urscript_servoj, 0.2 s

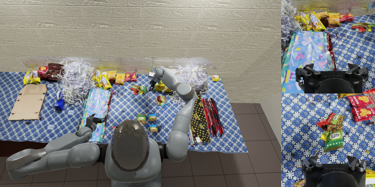R joints 26 69 -98 51 57 -19 -51, 654 -158 110, 11 27 -96, 98 -20 6, 86. L joints -19 10 106 -133 -74 3 -28, 372 294 134, 73 -16 -66, -23 -97 -1, 101. Camera -90 -27 1339, 48 -3 -88, -4 -100 1
servoj([0.4559, 1.2084, -1.7183, 0.8856, 0.9914, -0.3247, -0.8862]) # right
rq_move(39) # right
servoj([-0.3269, 0.1750, 1.8493, -2.3200, -1.2915, 0.0534, -0.4962]) # left
rq_move(1) # left

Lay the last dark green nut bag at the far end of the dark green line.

servoj([0.4239, 1.2418, -1.6926, 0.8125, 1.0407, -0.3737, -0.8976]) # right
rq_move(41) # right
servoj([-0.2074, 0.2372, 1.6994, -2.2363, -1.2020, 0.0253, -0.3333]) # left
rq_move(0) # left
